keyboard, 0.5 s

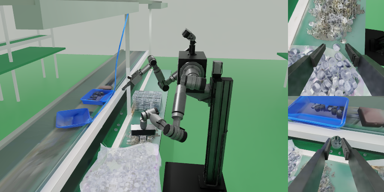R -159 627 1893, -75 66 -3, -5 -1 100, 22. L -7 888 1554, -2 83 56, 100 0 4, 44. Camera 973, 0 34 94, 100 0 0

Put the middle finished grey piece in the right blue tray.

R> a105 f2 s20 q12 x12 L> d4 f31 w8 k1 x1
